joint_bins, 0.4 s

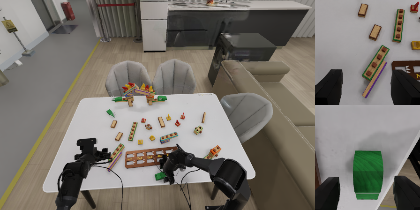R joints 44 103 -55 19 39 107, 210 -28 35, -4 26 -96, -98 -20 -2, 59. L joints 3 54 -46 -1 43 1, 268 300 233, 68 2 -73, 2 -100 -1, 54. Camera -68 23 907, 69 -3 -72, -5 -100 0

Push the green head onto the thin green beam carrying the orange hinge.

128 128 127 128 129 129 190 128 128 128 128 128 128 171
